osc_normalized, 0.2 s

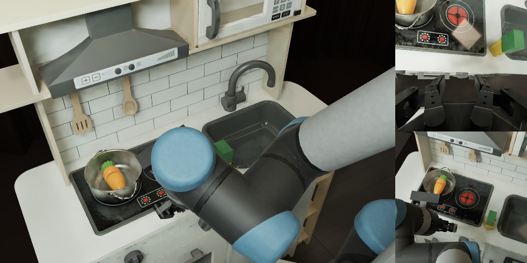R 285 155 87, 40 -27 -88, 1 -96 30, 46. Camera -111 376 671, 64 -37 -68, -50 -86 0

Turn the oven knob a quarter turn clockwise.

[-0.033, -0.172, -0.191, -0.202, 0.002, -0.011, -0.08]
